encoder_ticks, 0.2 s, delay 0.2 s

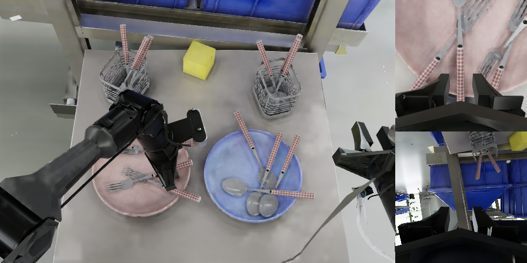R joints 0 47 -42 1 22 11, 293 -292 268, 92 0 -38, 7 98 17, 32. L joints -34 112 -89 -10 66 45, 318 39 50, -3 -22 -97, 97 24 -9, 32. Camera -2 8 860, 44 -3 -90, 1 -100 3
2049,2578,1567,2063,2299,2174,32,1661,3326,1040,1929,2797,2564,32

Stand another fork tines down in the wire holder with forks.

2026,2619,1550,2117,2381,2283,32,1657,3340,1064,1925,2768,2564,32
